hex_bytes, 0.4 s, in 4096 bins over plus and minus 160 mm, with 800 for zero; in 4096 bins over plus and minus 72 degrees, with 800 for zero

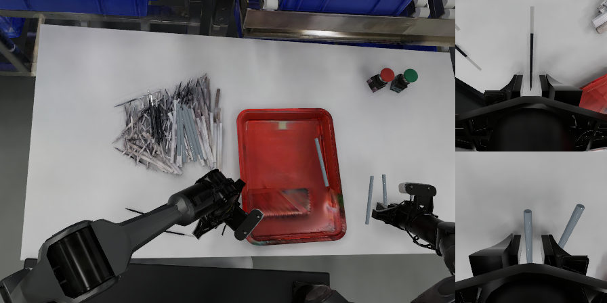R 544 843 53, -1 94 35, -100 -3 6, 25. L 98 841 33, 14 98 -16, 66 3 75, 24. Camera 863, 13 97 22, 99 -14 0

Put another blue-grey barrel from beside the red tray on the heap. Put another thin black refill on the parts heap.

82F8248467F97FF7F7B6D8337D38727FD7FC801BC5
